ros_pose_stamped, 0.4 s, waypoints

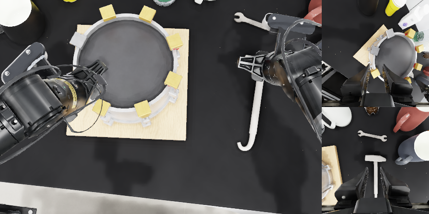R 363 -223 99, 36 -4 -93, -10 -100 0, 30. L 261 126 174, 34 -5 -94, 68 -68 28, 31. Camera 101 -26 800, 22 2 -97, 8 -100 0
right_pose: {position: {x: 0.3631, y: -0.2226, z: 0.0987}, orientation: {x: 0.981, y: -0.047, z: 0.186, w: 0.011}}
right_gripper: {position: 0.0304}
left_pose: {position: {x: 0.2606, y: 0.1263, z: 0.1742}, orientation: {x: 0.904, y: 0.391, z: 0.147, w: 0.090}}
left_gripper: {position: 0.0310}

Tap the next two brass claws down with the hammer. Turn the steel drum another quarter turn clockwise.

right_pose: {position: {x: 0.3616, y: -0.2265, z: 0.0913}, orientation: {x: 0.983, y: -0.048, z: 0.179, w: 0.017}}
right_gripper: {position: 0.0308}
left_pose: {position: {x: 0.2586, y: 0.1296, z: 0.1696}, orientation: {x: 0.906, y: 0.387, z: 0.150, w: 0.076}}
left_gripper: {position: 0.0311}
